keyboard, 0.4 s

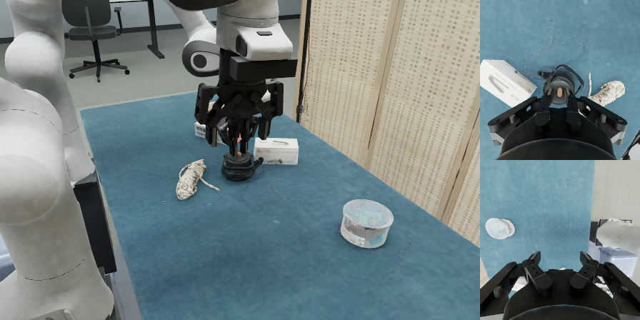R -1 292 569, -7 100 0, -92 -6 -39, 85. L 0 498 909, 0 100 0, -76 0 -64, 27. Camera 580, 0 51 86, 100 -1 0

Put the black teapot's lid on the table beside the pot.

L> d1 f1 x27
